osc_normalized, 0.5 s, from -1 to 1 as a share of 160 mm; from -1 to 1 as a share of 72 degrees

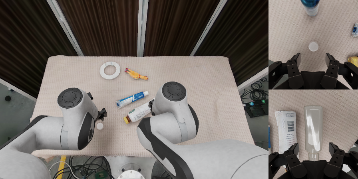R 383 -82 118, -1 0 -100, -78 -63 1, 67. L 328 210 114, 0 0 -100, 60 -80 0, 55. Camera 199 15 841, 40 4 -91, 13 -99 1

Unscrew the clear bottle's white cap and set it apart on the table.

done
